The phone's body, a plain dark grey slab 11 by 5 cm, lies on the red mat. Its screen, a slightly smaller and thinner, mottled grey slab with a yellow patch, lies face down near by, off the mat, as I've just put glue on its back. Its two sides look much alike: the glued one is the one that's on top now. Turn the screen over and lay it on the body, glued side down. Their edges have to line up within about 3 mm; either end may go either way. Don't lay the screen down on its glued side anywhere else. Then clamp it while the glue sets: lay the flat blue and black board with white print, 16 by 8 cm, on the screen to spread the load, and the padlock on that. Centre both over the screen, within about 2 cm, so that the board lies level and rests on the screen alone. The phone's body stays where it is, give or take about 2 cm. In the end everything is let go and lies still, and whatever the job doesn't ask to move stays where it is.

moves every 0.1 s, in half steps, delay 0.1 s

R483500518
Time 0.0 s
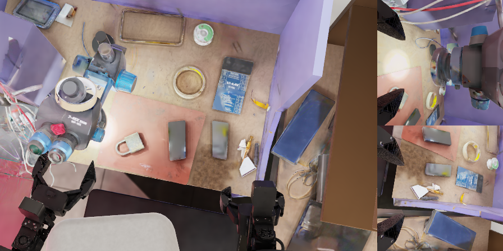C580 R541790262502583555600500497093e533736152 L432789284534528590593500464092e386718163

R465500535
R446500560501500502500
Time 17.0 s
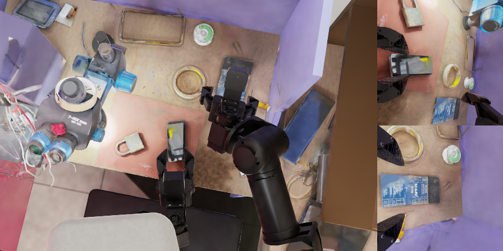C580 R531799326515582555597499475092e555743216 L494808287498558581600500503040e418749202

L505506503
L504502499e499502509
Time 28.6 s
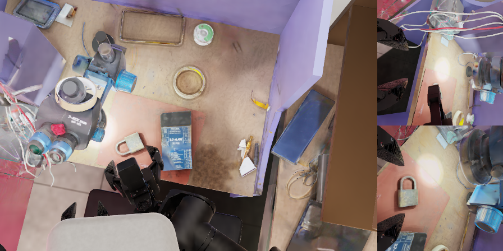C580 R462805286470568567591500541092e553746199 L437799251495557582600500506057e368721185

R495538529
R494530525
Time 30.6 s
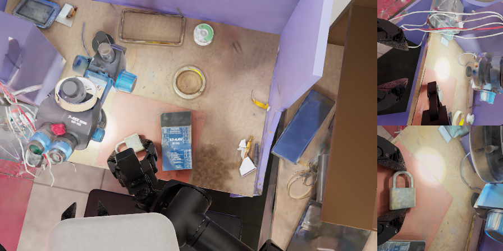C580 R461811291470569566591500542073e550747203 L437799251495557582600500506057e368721185

R570460513503508501490
R585474514501510502490
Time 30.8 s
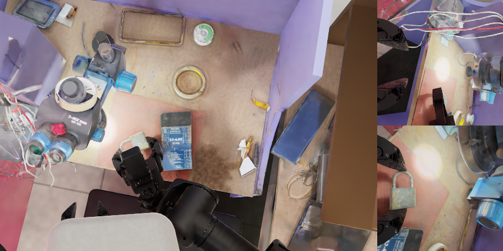C580 R466806292471569567592500540073e554746202 L437799251495557582600500506057e368721185

R594490511500510500490
R589492513503508501490
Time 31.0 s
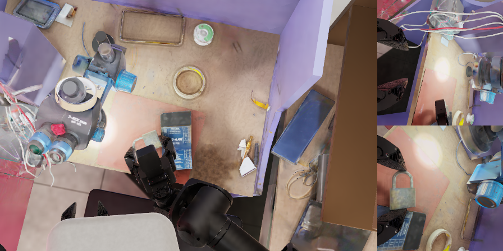C580 R476805293473569567593500537073e560743200 L437799251495557582600500506057e368721185

R570500506501506502490
R557504506500506500490e521490474
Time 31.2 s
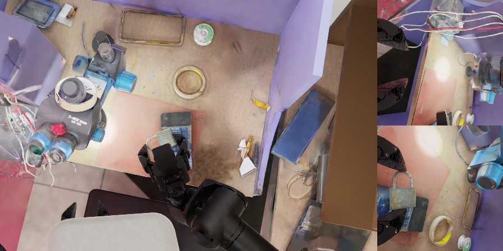C580 R484805294475569568594500535073e565741197 L437799251495557582600500506057e368721185

R534506506e508496478
R524510503
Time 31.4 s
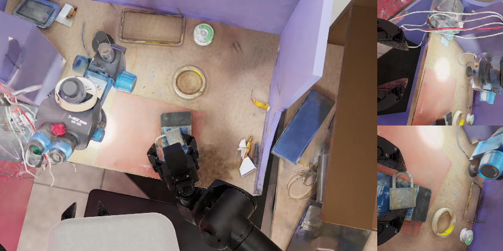C580 R490806294476569569594500533073e567740195 L437799251495557582600500506057e368721185

R513510502
R511508503500502500490
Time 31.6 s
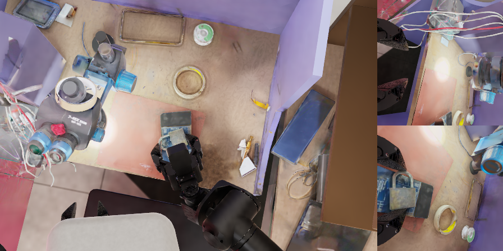C580 R491807294476569568594500533073e567740194 L437799251495557582600500506057e368721185

R505502503
hold
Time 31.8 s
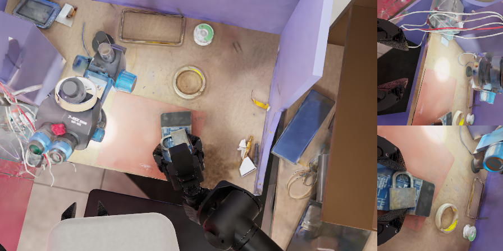C580 R492808294477569569595500532073e568740194 L437799251495557582600500506057e368721185

hold
hold
R501498502503502501520
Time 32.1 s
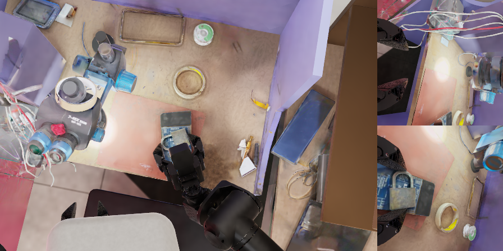C580 R492808294477569569595500532073e568740194 L437799251495557582600500506057e368721185

R499498503503500501520
R497500499500500500517
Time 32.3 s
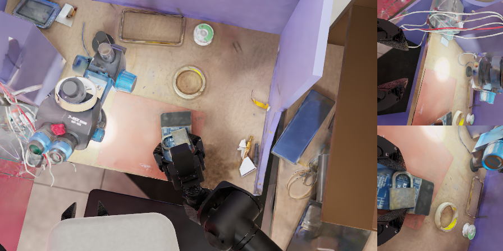C580 R493808295477568569595500532079e568740194 L437799251495557582600500506057e368721185

R500500500500500500509
hold
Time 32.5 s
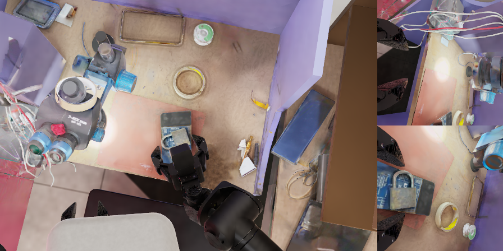C580 R493808294477569569595500532091e568740194 L437799251495557582600500506057e368721185

hold
hold
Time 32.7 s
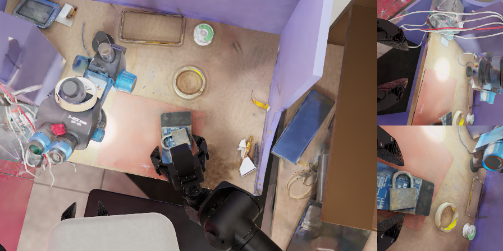C580 R493808295477568569595500532092e568740194 L437799251495557582600500506057e368721185

hold
R502478493
R504456488
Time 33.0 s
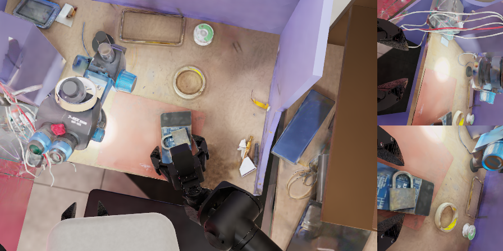C580 R493807294477568569595500532092e568739194 L437799251495557582600500506057e368721185

R532440477500506500500
R558436466500512500500
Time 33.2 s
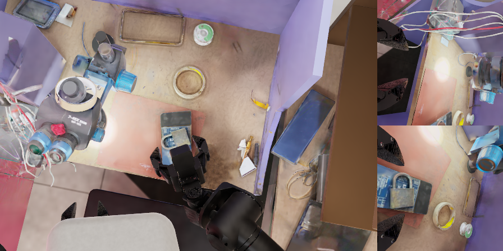C580 R494802293477568569595500531092e570738192 L437799251495557582600500506057e368721185

R578446457500516500500
R586454454500518500500
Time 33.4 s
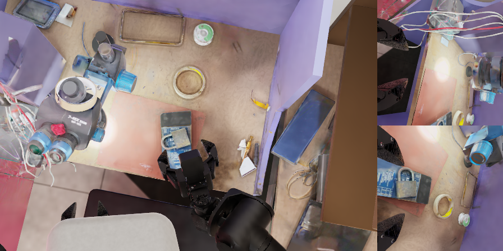C580 R501795289481568571597500526092e575734188 L437799251495557582600500506057e368721185

R579464459499518498500e537454439
R566470465499514498500e527458449
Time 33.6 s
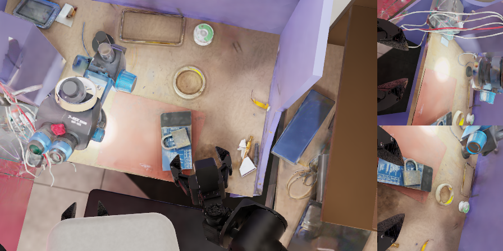C580 R510790285486568572598500520092e580729182 L437799251495557582600500506057e368721185

R535484478498508501500
R514498491
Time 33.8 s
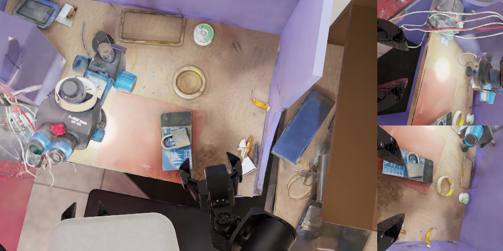C580 R515788282489568572599500515092e583726178 L437799251495557582600500506057e368721185

hold
hold
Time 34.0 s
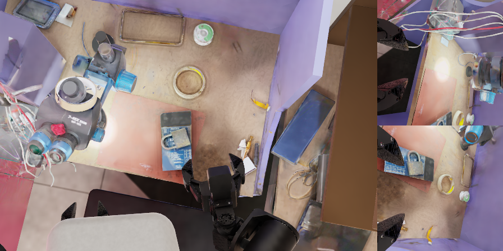C580 R516787282489568572599500515092e583725177 L437799251495557582600500506057e368721185

hold
hold
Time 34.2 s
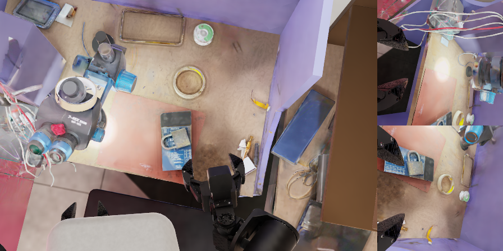C580 R516787282489568572599500515092e583725177 L437799251495557582600500506057e368721185

hold
hold
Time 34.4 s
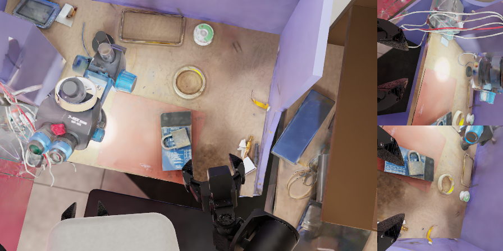C580 R516788282489568572599500515092e583725177 L437799251495557582600500506057e368721185

hold
hold
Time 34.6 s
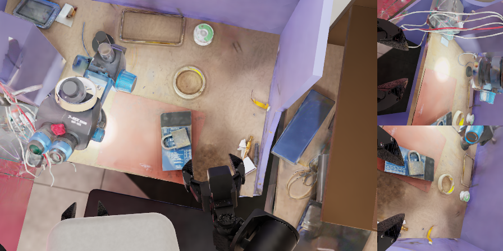C580 R516788282489568572599500515092e583725177 L437799251495557582600500506057e368721185

hold
hold
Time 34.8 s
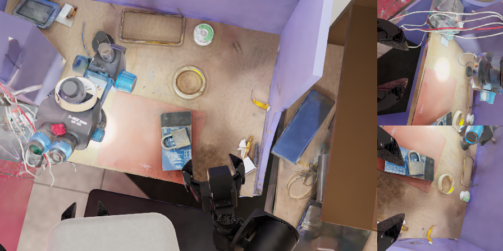C580 R516788282489568572599500515092e583725177 L437799251495557582600500506057e368721185

hold
hold
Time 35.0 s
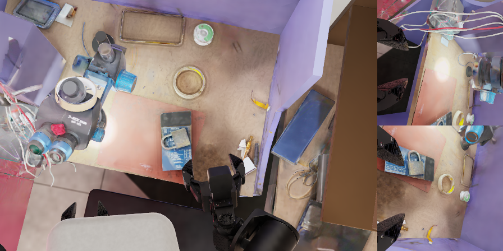C580 R516788282489568572599500515092e583725177 L437799251495557582600500506057e368721185

hold
hold
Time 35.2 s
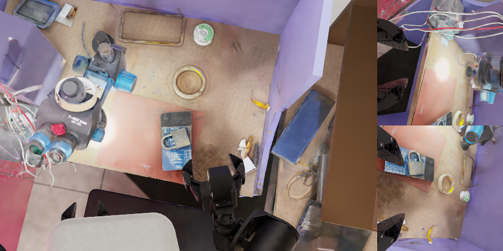C580 R516788282489568572599500515092e583725177 L437799251495557582600500506057e368721185

done
